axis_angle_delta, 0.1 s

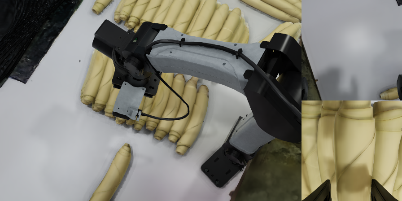R 286 -136 65, 13 8 -99, 81 56 15, 46. L 276 277 296, 45 0 -89, 3 -100 2, 98. Camera 61 9 796, 22 -20 -95, -66 -75 0

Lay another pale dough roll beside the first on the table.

right position: 0.2 0.2 -0.5; rotation: 0.87 -0.49 -0.08 0.4; gripper: 4.7
left position: 0.0 0.0 0.0
